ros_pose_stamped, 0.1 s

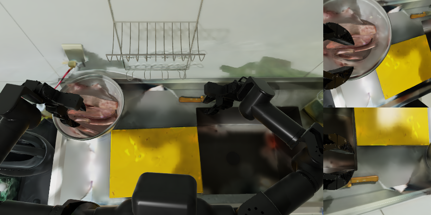R 473 -213 116, 2 42 -91, 100 -5 0, 40. L 387 334 250, -9 -30 -95, -96 29 0, 56. Camera 70 20 1239, 34 -2 -94, -1 -100 2
right_pose: {position: {x: 0.4735, y: -0.2133, z: 0.1160}, orientation: {x: -0.709, y: -0.673, z: -0.154, w: 0.146}}
right_gripper: {position: 0.0401}
left_pose: {position: {x: 0.3872, y: 0.3339, z: 0.2501}, orientation: {x: 0.590, y: -0.792, z: 0.094, w: 0.125}}
left_gripper: {position: 0.0556}

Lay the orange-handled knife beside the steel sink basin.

right_pose: {position: {x: 0.4516, y: -0.2157, z: 0.1299}, orientation: {x: -0.711, y: -0.669, z: -0.157, w: 0.150}}
right_gripper: {position: 0.0407}
left_pose: {position: {x: 0.3872, y: 0.3339, z: 0.2500}, orientation: {x: 0.590, y: -0.792, z: 0.095, w: 0.125}}
left_gripper: {position: 0.0560}
